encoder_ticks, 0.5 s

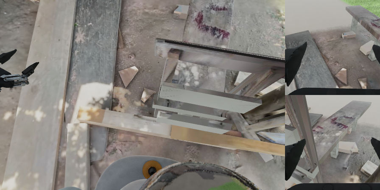R joints -120 54 122 120 64 -36 -57, 298 -455 724, 89 36 -27, 38 -93 0, 92. L joints 118 -35 -110 -113 -71 32 38, 420 457 720, 89 -37 -26, -38 -92 0, 92. Camera 125 52 1233, 36 3 -93, 9 -100 0
678,2660,3432,3416,2777,1641,1403,92,3396,1650,795,759,1238,2409,2482,92

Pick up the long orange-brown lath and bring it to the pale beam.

601,2621,3369,3351,2713,1782,1335,92,3396,1650,795,759,1238,2409,2482,92
